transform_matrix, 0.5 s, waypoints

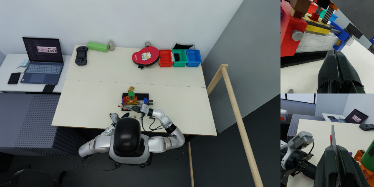R 236 0 206, 25 96 -11, 96 -22 19, 4. L 243 36 80, 77 -64 1, -56 -66 51, 0. Camera -155 -40 1126, 48 0 -88, 3 -100 2
right matrix: -0.163 0.955 0.246 0.236 0.150 -0.223 0.963 0.000 0.975 0.193 -0.107 0.206; gripper: 0.004
left matrix: 0.316 -0.560 0.766 0.243 0.395 -0.657 -0.643 0.036 0.863 0.505 0.013 0.080; gripper: 0.000

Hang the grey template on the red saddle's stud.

right matrix: -0.010 0.991 0.137 0.260 0.243 -0.130 0.961 -0.041 0.970 0.042 -0.239 0.165; gripper: 0.000
left matrix: 0.321 -0.555 0.767 0.241 0.386 -0.663 -0.641 0.033 0.865 0.502 0.001 0.078
